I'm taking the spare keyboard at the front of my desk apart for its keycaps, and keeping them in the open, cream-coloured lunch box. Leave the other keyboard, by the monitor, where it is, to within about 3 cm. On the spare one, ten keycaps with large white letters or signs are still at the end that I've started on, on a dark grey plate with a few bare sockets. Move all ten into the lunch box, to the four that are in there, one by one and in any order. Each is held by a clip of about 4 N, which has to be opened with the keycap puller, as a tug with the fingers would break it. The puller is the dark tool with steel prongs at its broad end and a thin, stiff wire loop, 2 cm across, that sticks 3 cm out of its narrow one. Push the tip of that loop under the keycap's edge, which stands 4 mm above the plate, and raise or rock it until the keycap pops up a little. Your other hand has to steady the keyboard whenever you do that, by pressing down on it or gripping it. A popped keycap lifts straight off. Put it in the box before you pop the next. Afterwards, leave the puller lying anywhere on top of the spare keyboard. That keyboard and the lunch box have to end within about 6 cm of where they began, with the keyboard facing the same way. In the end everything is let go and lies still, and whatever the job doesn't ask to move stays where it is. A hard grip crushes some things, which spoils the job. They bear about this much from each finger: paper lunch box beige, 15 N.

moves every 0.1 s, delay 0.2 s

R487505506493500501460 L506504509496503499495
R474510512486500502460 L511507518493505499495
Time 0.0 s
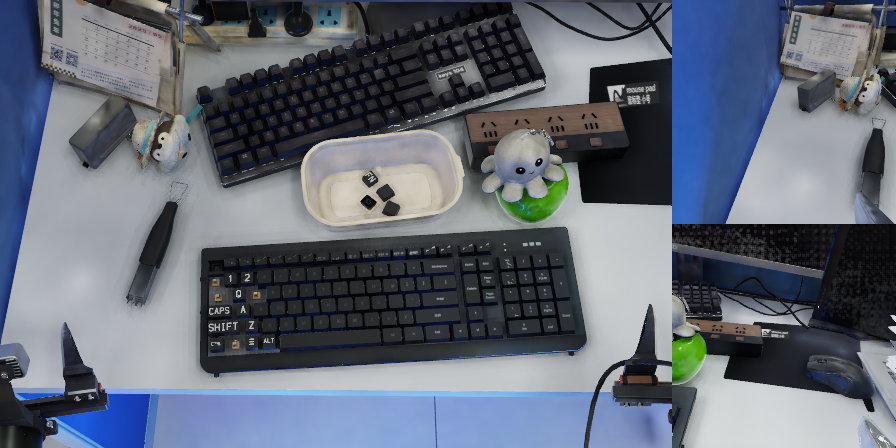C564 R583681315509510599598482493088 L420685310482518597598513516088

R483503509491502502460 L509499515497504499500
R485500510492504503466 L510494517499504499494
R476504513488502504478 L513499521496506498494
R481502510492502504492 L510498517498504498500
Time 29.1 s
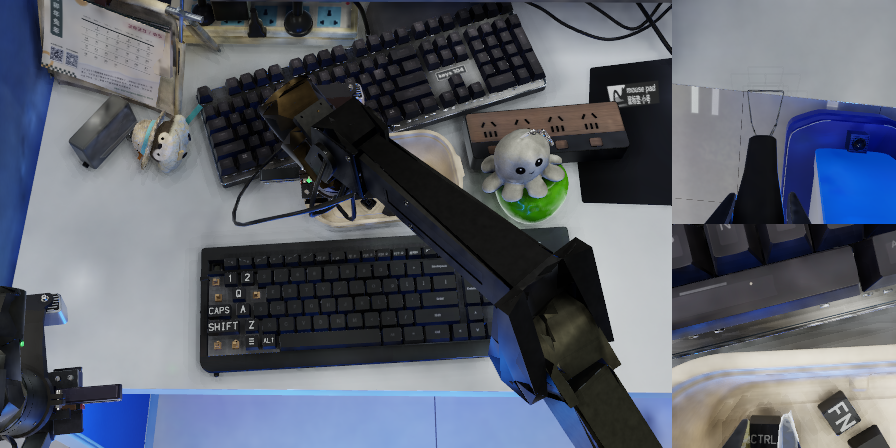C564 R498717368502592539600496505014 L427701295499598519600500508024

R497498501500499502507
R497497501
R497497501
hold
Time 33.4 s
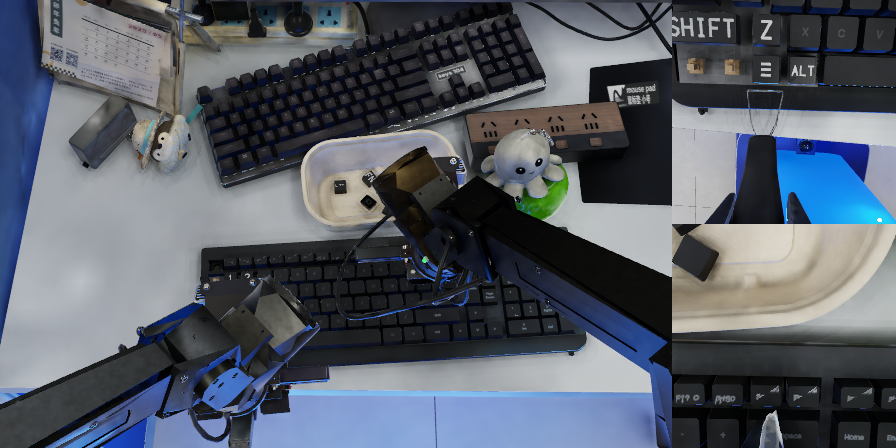C564 R524713340499595531600499506000 L474707301500598518600499507024

R500504499
R501504499
R501504499
R501504499
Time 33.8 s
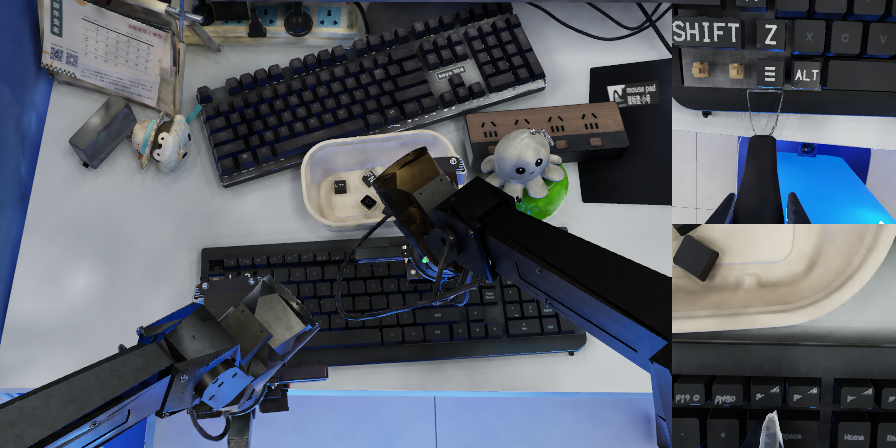C564 R524713340499595531600499506000 L474707301499598518600500507024

R501504499 L501500502
R500504499 L501500504
R500504499 L501500505
R501504499 L501500506
R501504499 L501500504500500503490
R501504499 L502500503500501505490
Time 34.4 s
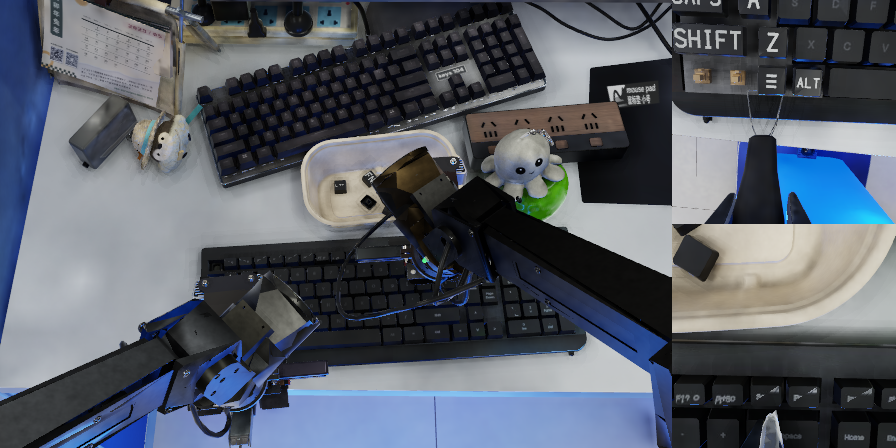C564 R524713340499595531600499506000 L474707302499598518600500508024

R501504499 L504499503500500510490
R500504499 L506499503500500515490
R500504499 L506500502500500517490
R501504499 L506500502500499517490
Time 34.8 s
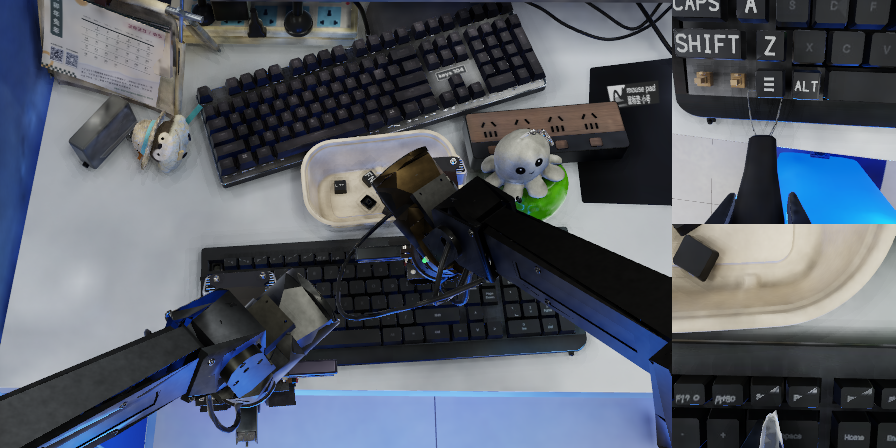C564 R524713340499595531600499506000 L474707303492598517599507507024

R501504499 L505500503500499516490
R501504499 L505500503500500516490
R500504499 L503500502501500510490
R500504499 L501501502502500504490
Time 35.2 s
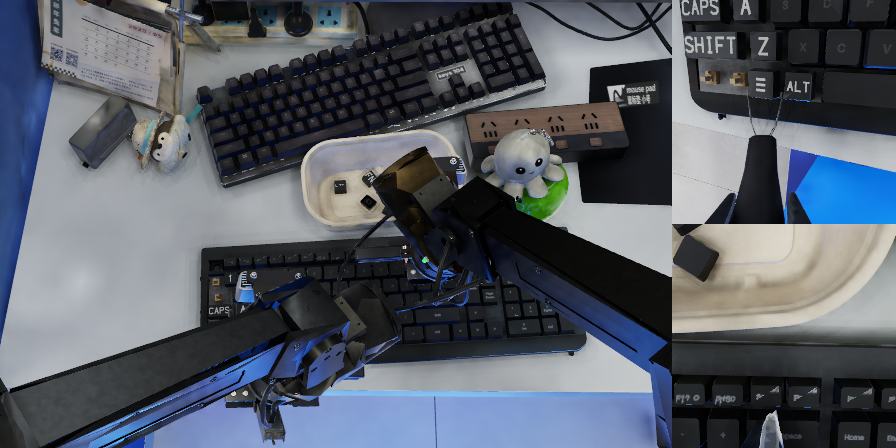C564 R524713340499595531600499506000 L477707303467593515594533506024

R501504499 L498501500502499493490
R501504499 L495500498502499486490
R501504499 L496500495501500483490
R501504499 L498500492500501482490
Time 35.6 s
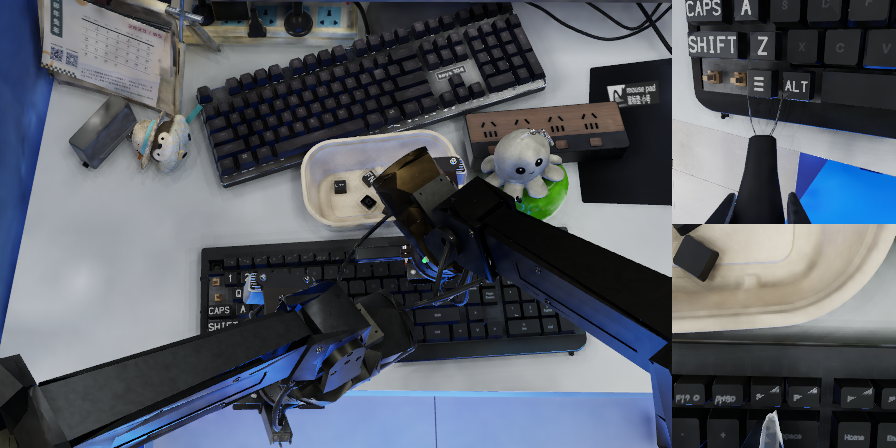C564 R524713340499595531600499506000 L476707303466592517594533508024

R500504499 L499499492500502482490
R500504499 L499497494500501482490
R501498499 L500494496500501486490
R501492499 L501492497500502490490
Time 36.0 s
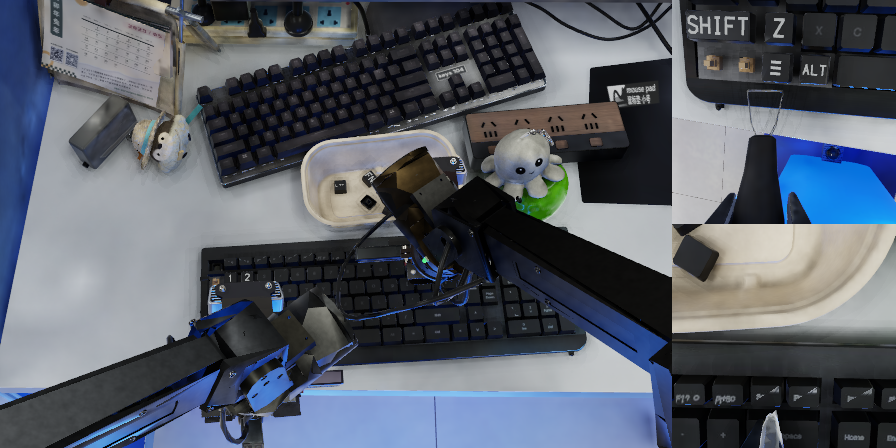C564 R524713340499595531600499506000 L474707300484597518599515509024

R489486494499500500521 L502489498500502495490
R476480489500500500521 L502487498
R473480487501500500515 L501488497
R474490486 L489493496
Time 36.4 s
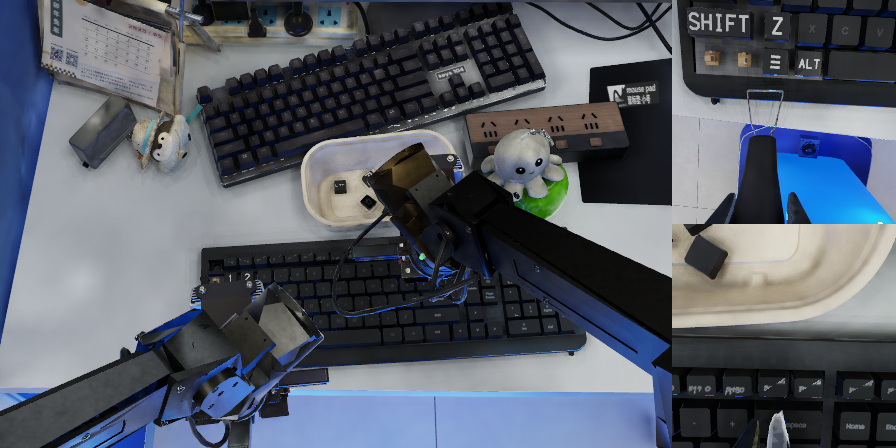C564 R521710339499595530600499507013 L474703300497598520600501509024

R472498486 L477497495
R468501484502502499500 L470499495
R479500490 L481499496
R479499491502502499500 L481500497
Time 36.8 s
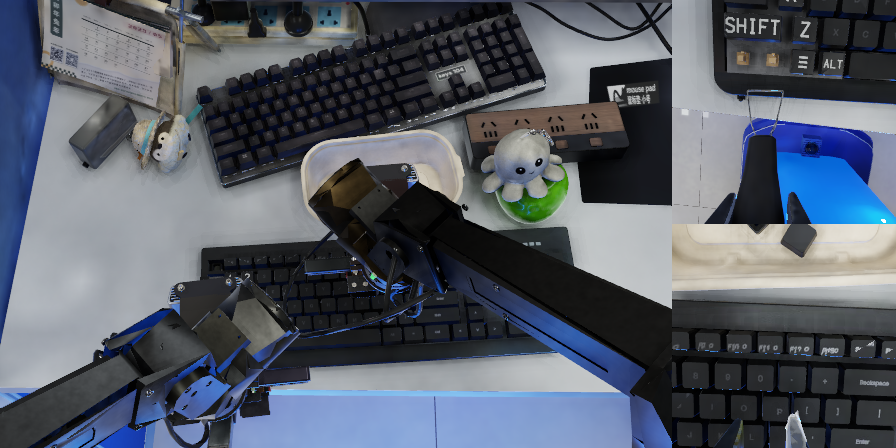C564 R511707335499595531600499508021 L470701299498598520600500509024

R474498490502502499500 L476500496
R467499485 L471500496
R478499489 L482500496
R480499491502502499500 L482500496498502499490
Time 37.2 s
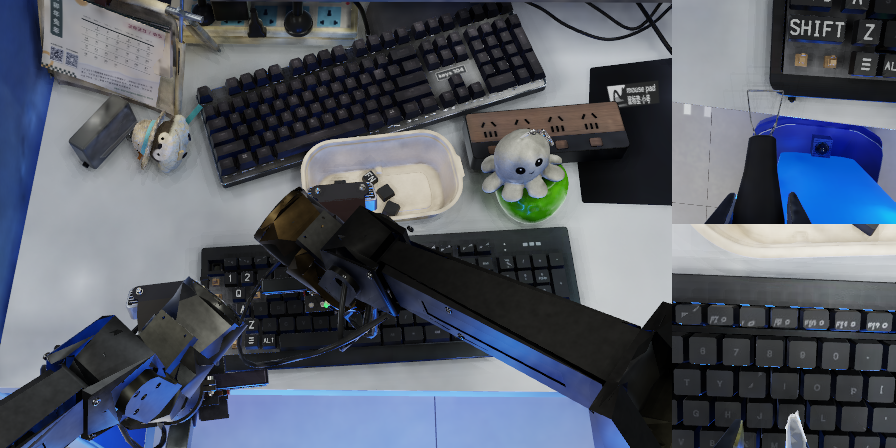C564 R500707330499594533600498508021 L460701298498598520600500510024

R475499489503502499500 L477500496
R468499485503502499500 L471500496
R479499489 L482500496499503500490
R484499492502502499500 L485500496499504500490
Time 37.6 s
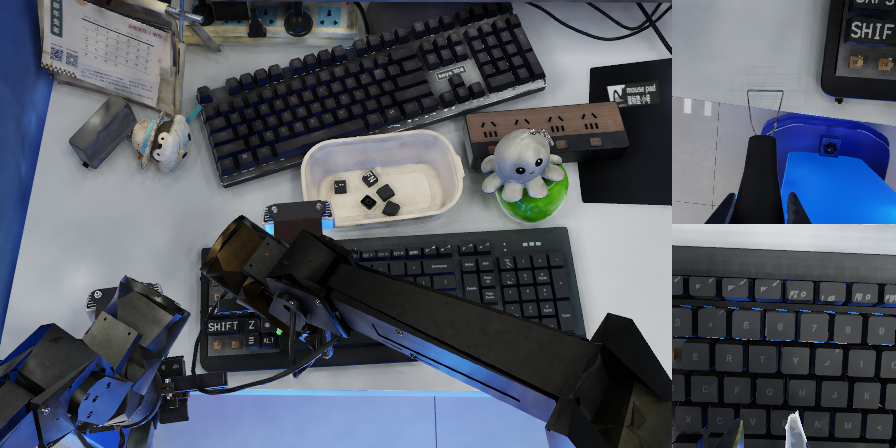C564 R488708324499594534600498508021 L449701297498598520599500511024

R484498494502502499500 L484500497499503499490
R482498492 L484501497
R485499492 L488501497
R490498495 L491500497
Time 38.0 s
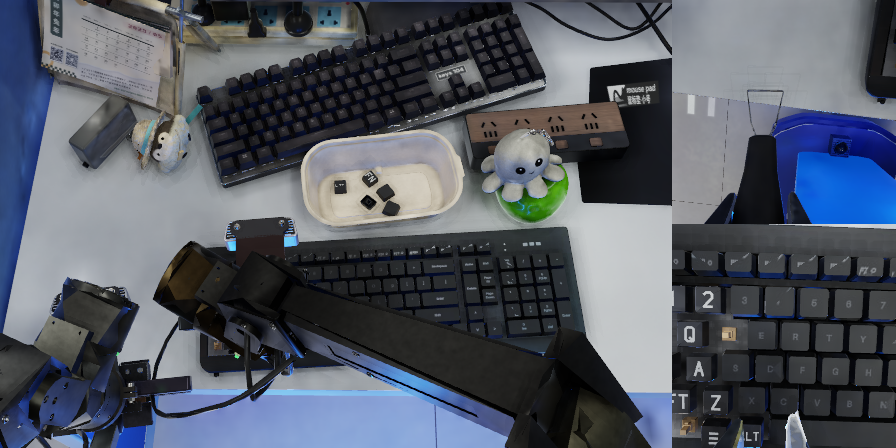C564 R479708321499594535600498507021 L442700296498598520600500510024

R493498496502502499500 L493500498
R494498497503501499500 L495500498
R495498497 L497500498
R497501499
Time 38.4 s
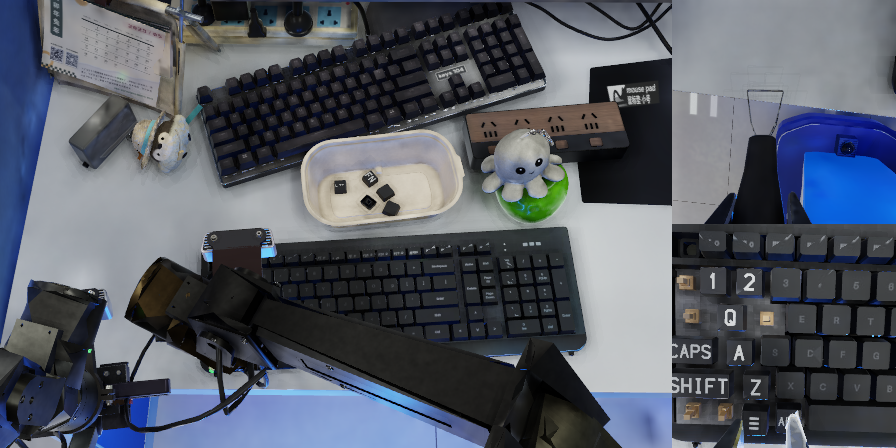C564 R475709318499593536600498507021 L437700296497598520600501509024

R499503500 L501501498
R500505501 L502501499
R499503501 L502500499
L502500499
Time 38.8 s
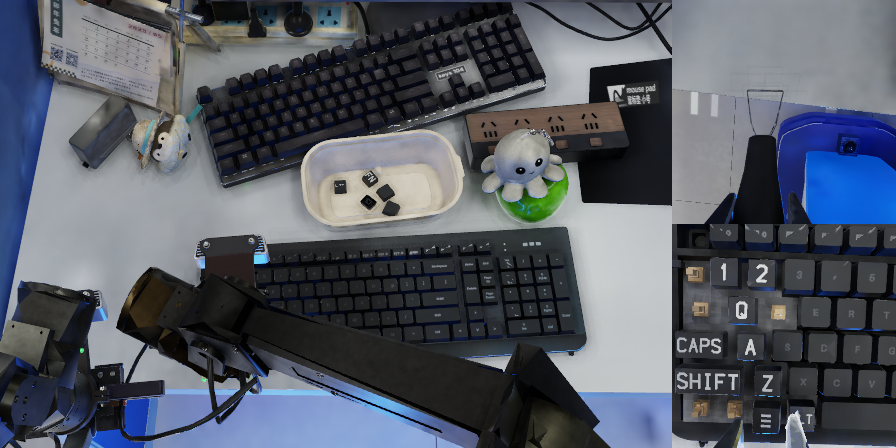C564 R473710318500593536600497507021 L436701296497598520600501509024

L502500499
R501498501
R501498501
hold
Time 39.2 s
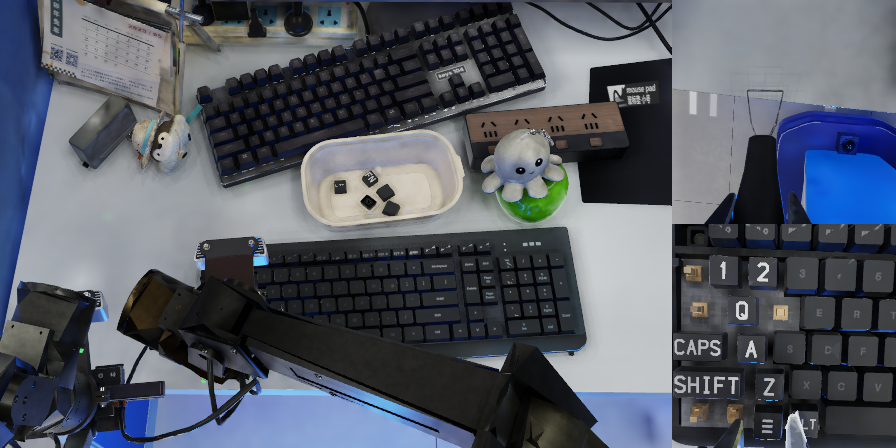C564 R473711318500593537600497507021 L437701296498598519600500508024

R500498500
hold
hold
hold
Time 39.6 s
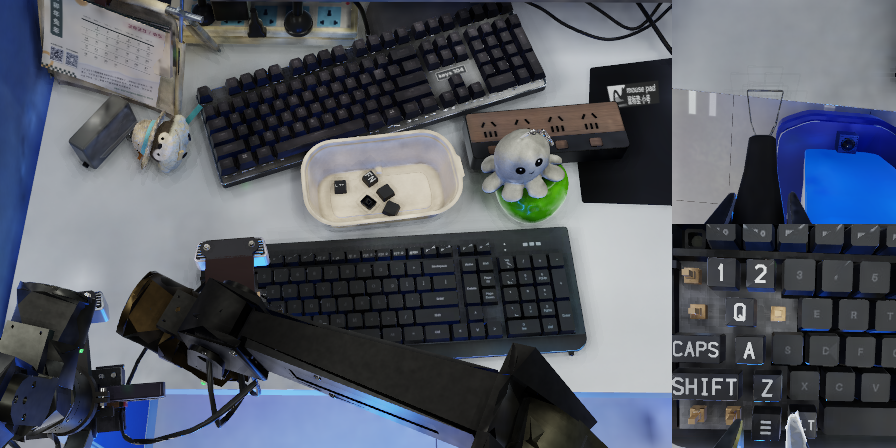C564 R473711318500593537600497507021 L437701295499598519600500507024

hold
R500502501
R500505501
R500507501
R500507501
R500504501
R500502501
R500502501
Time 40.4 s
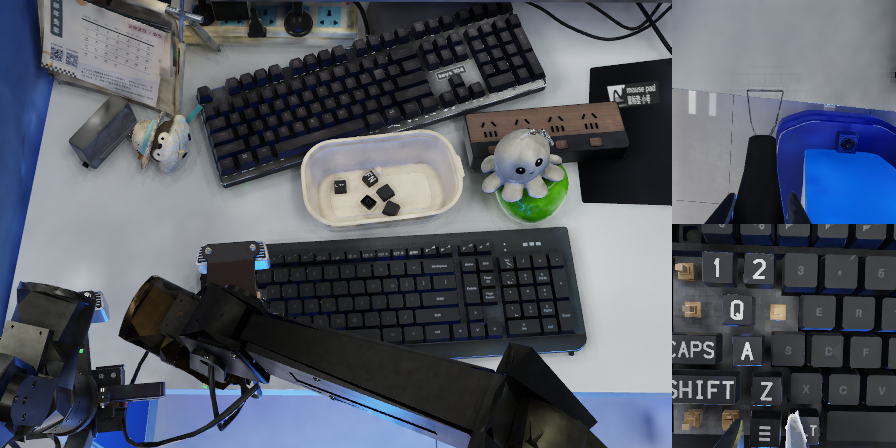C564 R473713318500593538600497506021 L437701295499598519600500507024

hold
R500501501499501500490
R500501501499501500490
R501501500499500500494
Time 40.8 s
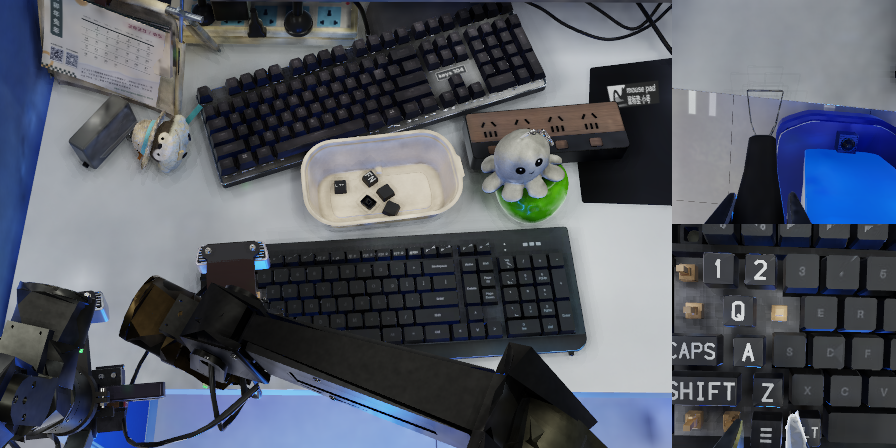C564 R473713318500593538600497506019 L437701295499598519600500507024

hold
R500500499
R500498499
R500496499
R500494499
R500491499
R500488499
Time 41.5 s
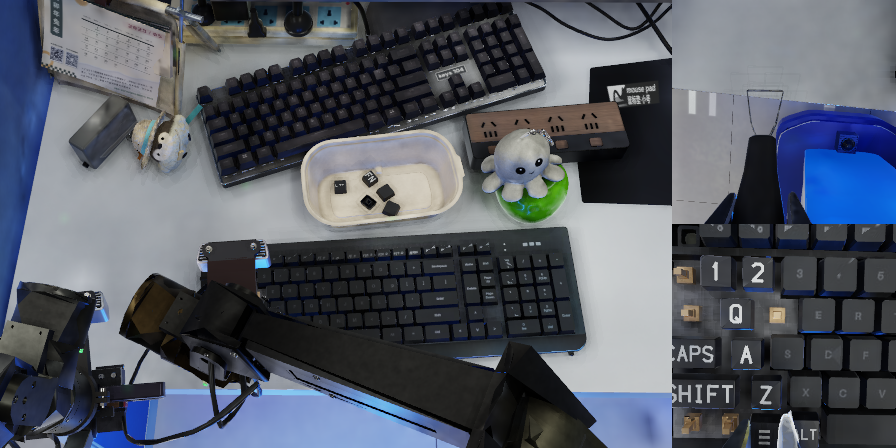C564 R473713318500593537600497506014 L437701295499598519600500507024

R500491499
R500494499
R500495499
R500496499
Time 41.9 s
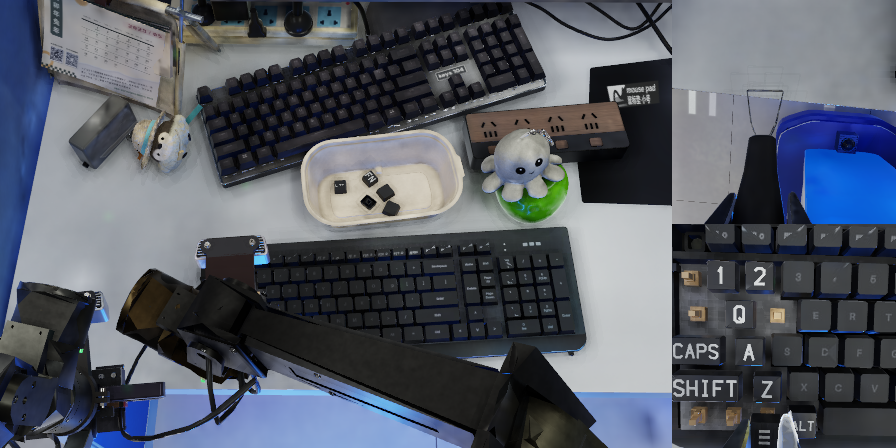C564 R473711318501593537600497506014 L437701295499598519600500507024

R500496500
R499496500
R499496499
R500497500
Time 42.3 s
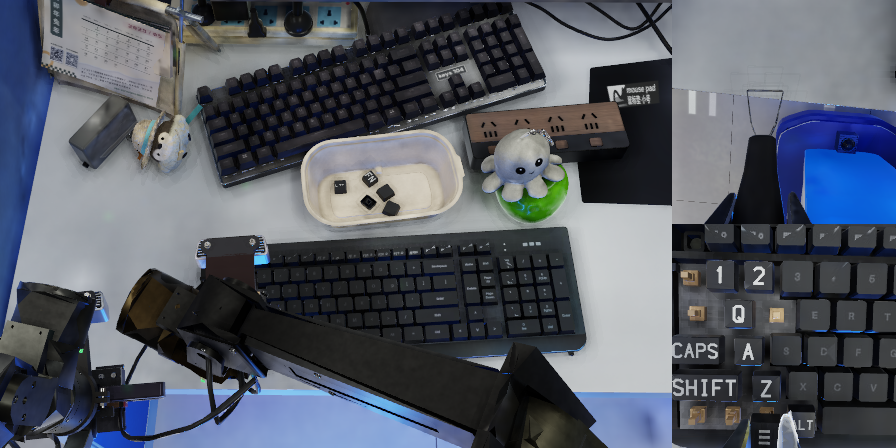C564 R473710318501593537600497506014 L437701295499598519600500507024

hold
hold
hold
hold
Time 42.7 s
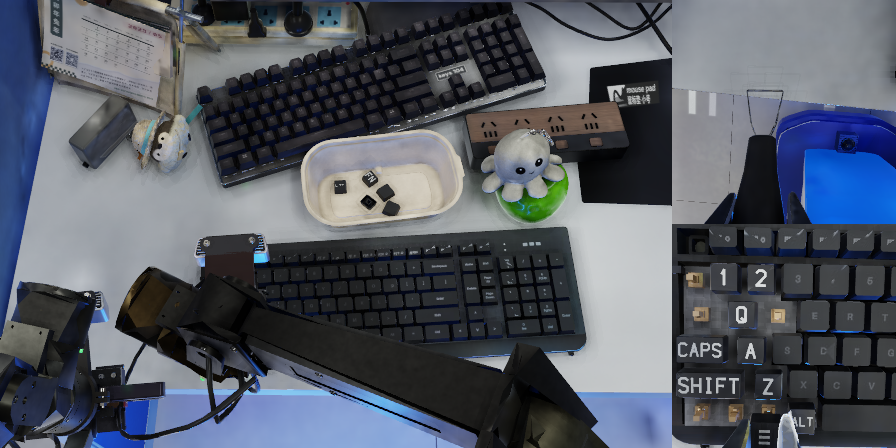C564 R473709318500593537600498506014 L437701295499598519600500507024

R509489516
R518478532
R522480540
R521490537
R518499531498498499500
R511501521
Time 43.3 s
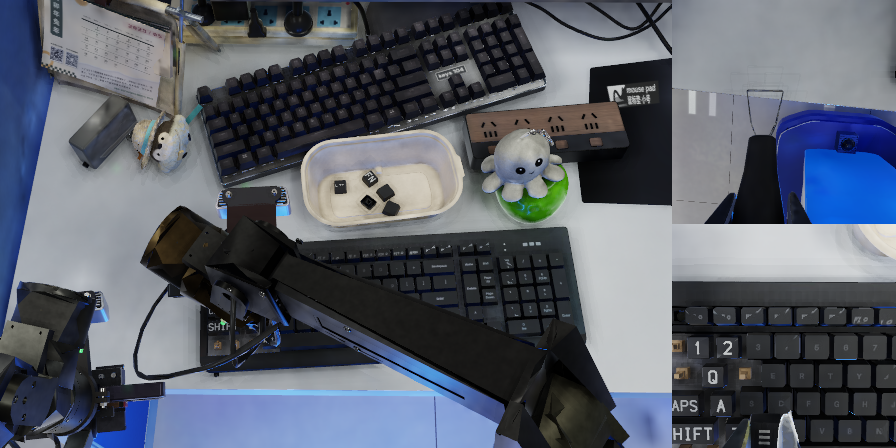C564 R479703330500593537600498504014 L437701295499598519600500507024

R512502523
R513504525
R517503532
R514503524
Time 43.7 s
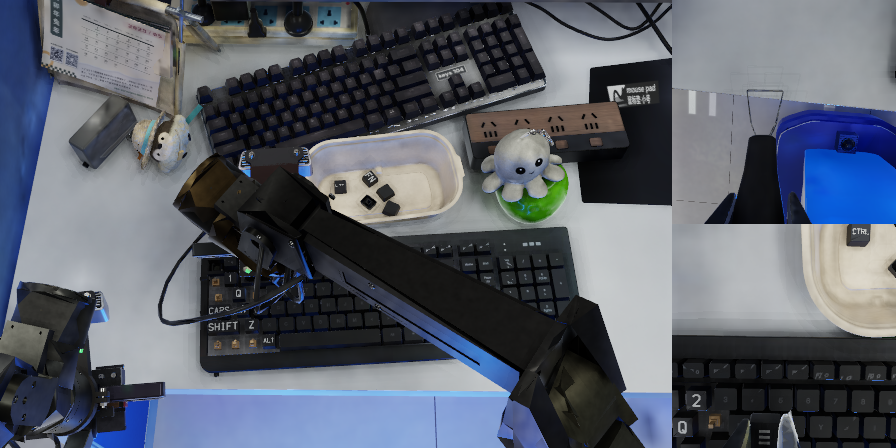C564 R484702338499593536600499505014 L437701295499598519600500507024

R513503523498499498500
R512502525498498499500
R518503531
R515504523
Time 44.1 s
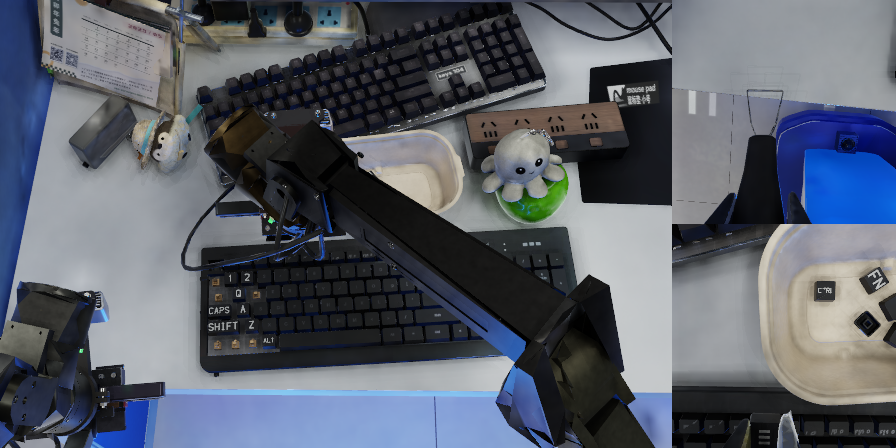C564 R489701350499593536600499506014 L437701295499598519600500507024

R513512520498499499500
R509519519497498499500
R510520520
R508521511
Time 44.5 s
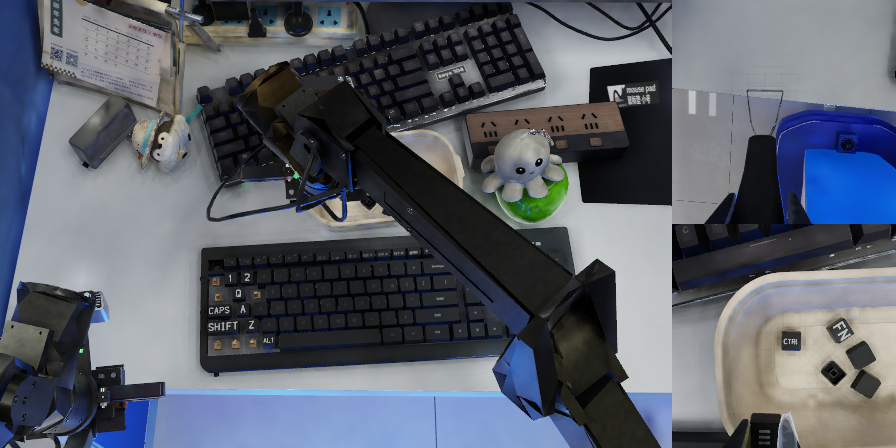C564 R495701359499594535600499505014 L437701295499598519600500507024

R501520503
R496519500
R496512502
R496508502
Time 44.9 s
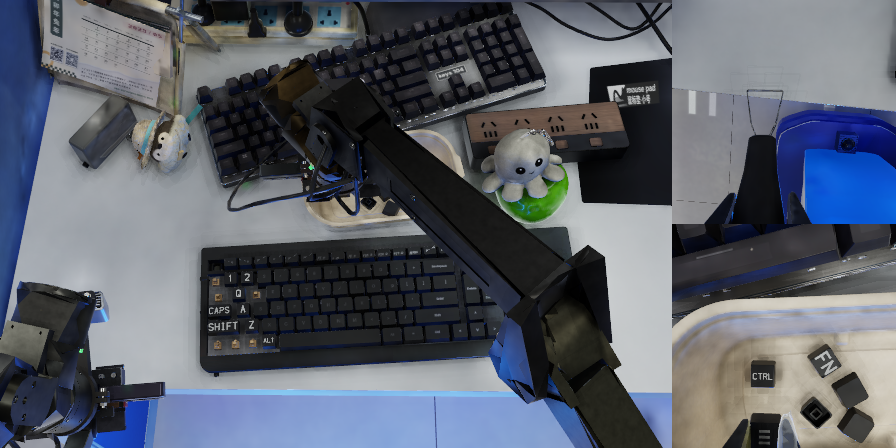C564 R499711363502595532600497505014 L437701295499598519600500507024

R496504502
R497504502
R497505501
R498506501
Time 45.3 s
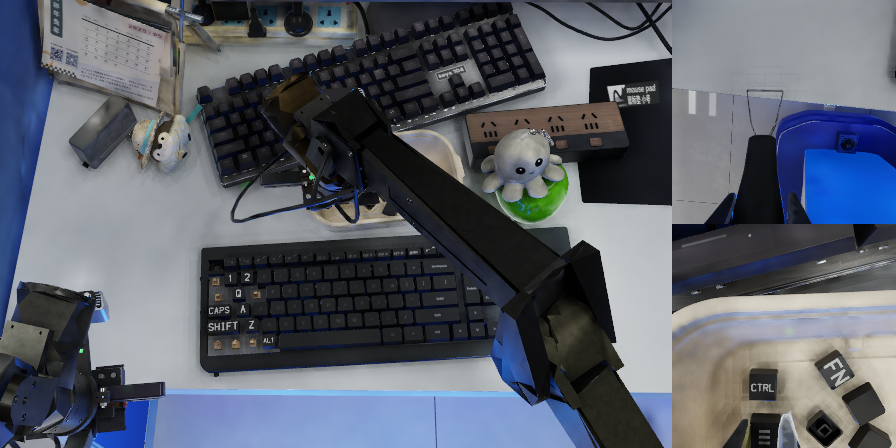C564 R498714364501595532600497506014 L437701295499598519600500507024

R497506502
R497503502501500501507
R498501501501500501507
R498502501501500501505
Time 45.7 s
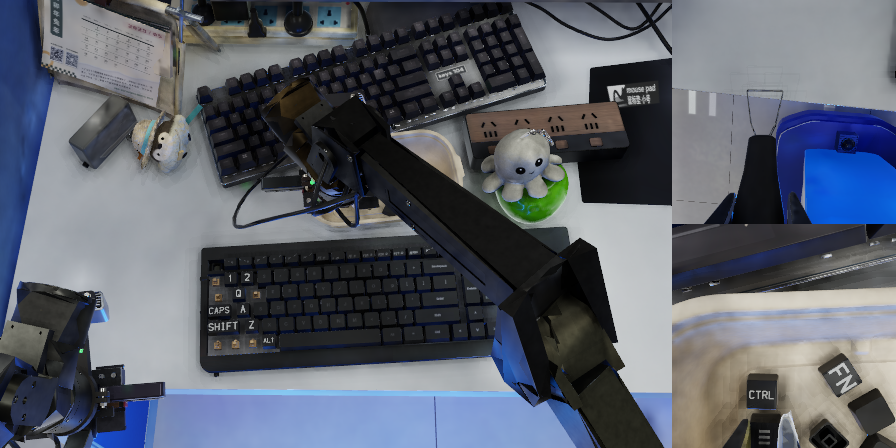C564 R498717364501595532600497506015 L437701295499598519600500507024

R498500501
R497498502
R498498501
R498499501
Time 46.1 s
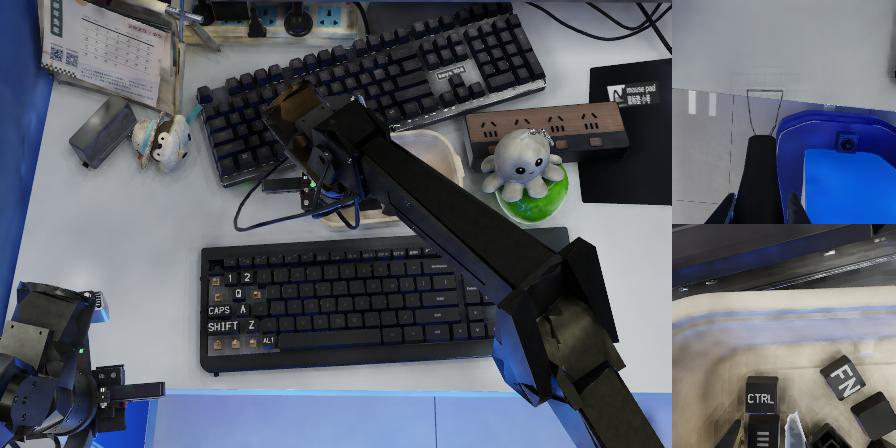C564 R498718364501595532600497506020 L437701295499598519600500507024

hold
hold
hold
R500487500 L515500502
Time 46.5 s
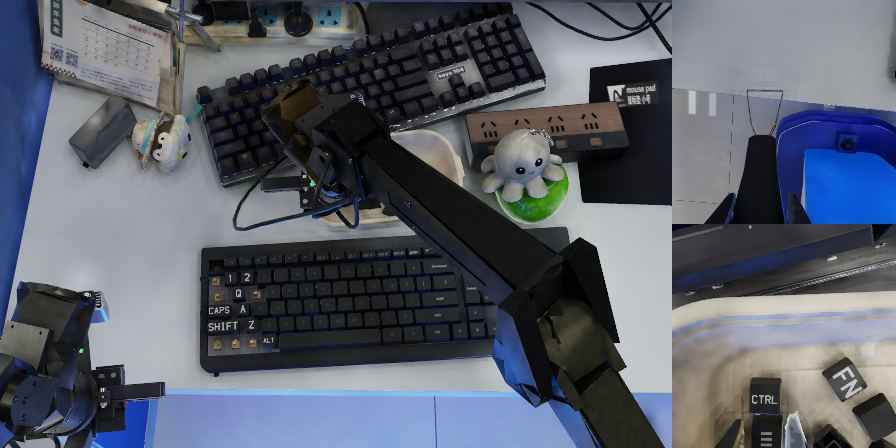C564 R498717364500594533600498506020 L437701295499598519600500507024

R500474500 L530500504
R501469498 L537500506
R503483496 L523499505501496501490
R511494489497499497500 L523499505501496501490
R518497483496499497500 L529499506
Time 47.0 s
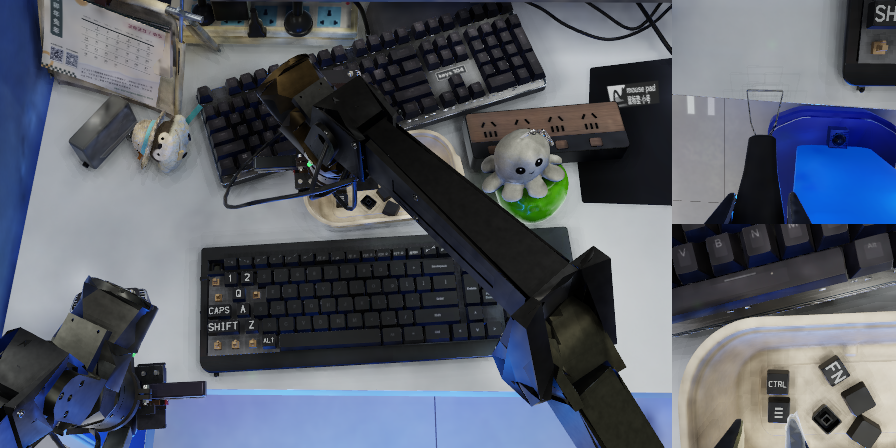C564 R497706365498593536600500506020 L447701296500598518600499505024

R519488483 L536500506
R511488492 L522500505502497500490
R514496490500500501491 L522499505502497500490
R521504482499500500491 L529499506
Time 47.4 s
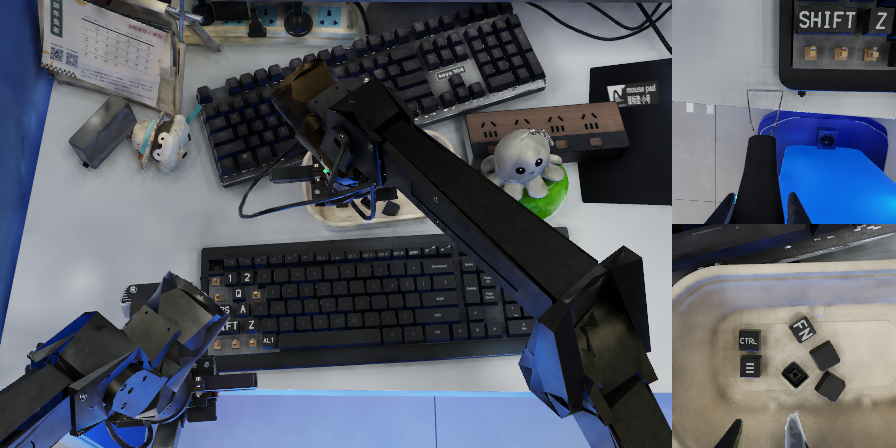C564 R502703359500595532600498506020 L459701298499598518600500505024

R525502479499500500494 L537500507
R515499490 L523500505
R516500488 L519503505
R523503480 L522506505
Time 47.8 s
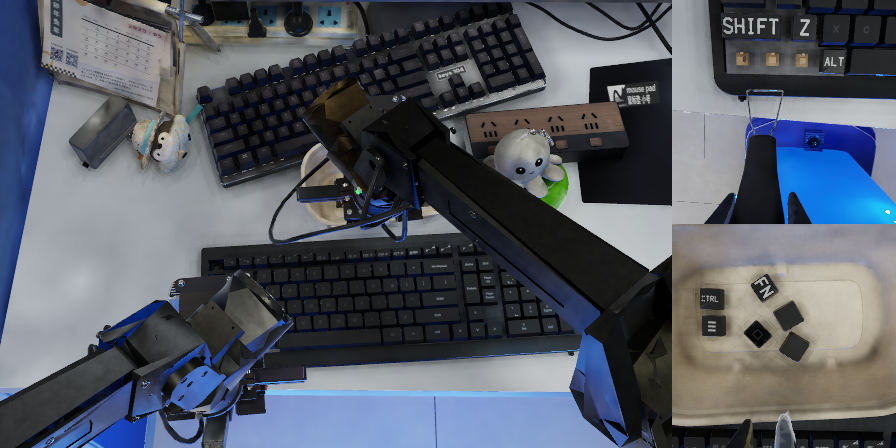C564 R510703352500595531600498506012 L470701300499598518600500506024

R524501480499500500500 L524507505
R522506482499500500489 L513507504
R521512482499500500489 L503506503
R519513483 L500506502
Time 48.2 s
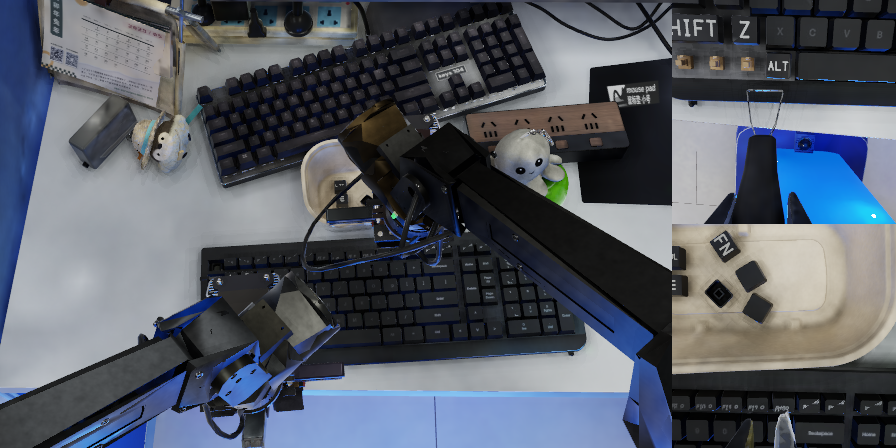C564 R518703345500595531600498506007 L478703301499598518600500507024

R511507492 L499505502
R505510498 L499504502
R502515500 L499503501
R502516499 L498503501
